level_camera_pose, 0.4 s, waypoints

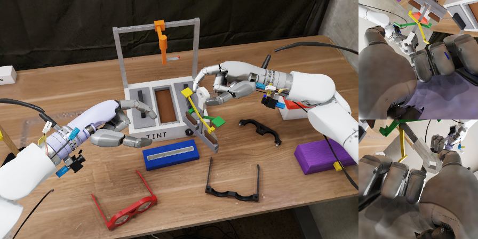R 58 588 519, -75 32 -58, 61 0 -79, 33, tips -63 -140 230, -62 -185 232, -30 -142 132, -9 -144 128, 10 -152 121. L -68 591 422, 86 50 -8, 9 0 100, 54, tips -60 142 217, -61 209 219, -25 158 120, -4 160 116, 15 165 107. Camera 885, 0 79 61, 100 0 0
R514647380425532442561500421033t500500500i500500500m500500500r500500500l500500500 L483648355586550492509500600054t500500500i500500500m500500500r500500500l500500500

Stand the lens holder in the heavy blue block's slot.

R503655349439531427577500436000 L495645350558578477543494590033t504508499i504490499
